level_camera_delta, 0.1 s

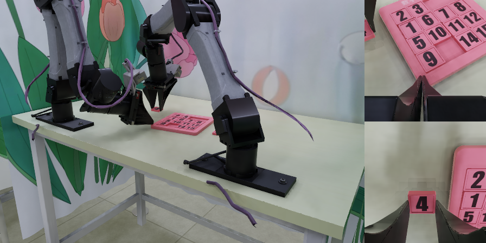R -84 253 982, 11 96 25, 89 2 -45, 30. L -98 268 869, 80 24 54, 55 3 -83, 0. Camera 295, 0 30 95, 100 0 0

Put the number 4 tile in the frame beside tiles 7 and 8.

R549490483507499494489 L492527492496510514500
